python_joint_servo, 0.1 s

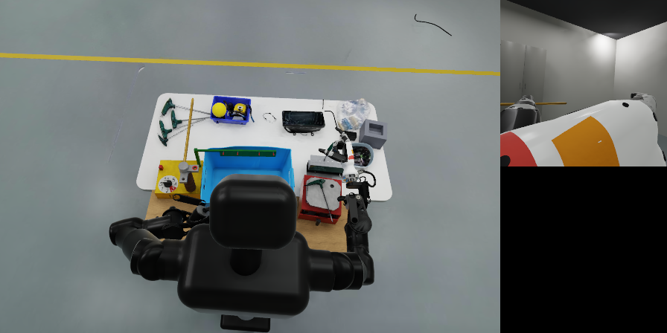R joints 12 -15 90 78 -63 6 9, 515 -278 342, 45 77 45, 85 -53 7, 96, tips -41 96 189, -33 208 193, -47 126 145, -65 132 133, -87 137 128. L joints -28 25 -25 -119 -73 41 -17, 270 -39 209, 77 -63 -6, -31 -30 -90, 74, tips 34 86 194, 36 190 206, 41 119 149, 61 124 139, 84 127 136. Camera -169 -10 1284, 50 2 -87, 6 -100 2
right.servo_j([0.204, -0.261, 1.574, 1.353, -1.103, 0.099, 0.165])
right.gripper.move(0.096)
right.move_thumb(-0.041, 0.096, 0.189)
right.move_index(-0.033, 0.208, 0.193)
right.move_middle(-0.047, 0.126, 0.145)
right.move_ring(-0.065, 0.132, 0.133)
right.move_little(-0.087, 0.137, 0.128)
left.servo_j([-0.485, 0.428, -0.440, -2.071, -1.272, 0.721, -0.288])
left.gripper.move(0.074)
left.move_thumb(0.034, 0.086, 0.194)
left.move_index(0.036, 0.190, 0.206)
left.move_middle(0.041, 0.119, 0.149)
left.move_ring(0.061, 0.124, 0.139)
left.move_little(0.084, 0.127, 0.136)

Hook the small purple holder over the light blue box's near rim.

left.servo_j([-0.565, 0.359, -0.387, -2.066, -1.282, 0.719, -0.392])
left.gripper.move(0.054)
